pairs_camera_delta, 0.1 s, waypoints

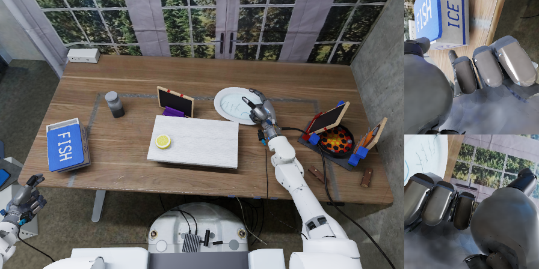R 177 -150 1073, -87 -47 15, -36 39 -85, 95, tips -71 -105 234, -75 -221 233, -25 -143 134, -4 -144 128, 9 -151 122. L -569 155 924, 52 -64 56, -35 44 83, 34, tips -83 137 223, -81 178 223, -40 140 131, -21 144 128, -4 149 121. Camera 986, 1 -50 -86

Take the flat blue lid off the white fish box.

L: position x=-5 y=-8 z=-1 rotation rx=-0.7 ry=+1.9 rz=-3.5 grip=+2 thumb thumb_x=+1 thumb_y=+1 thumb_z=+0 index index_x=+0 index_y=+0 index_z=+0
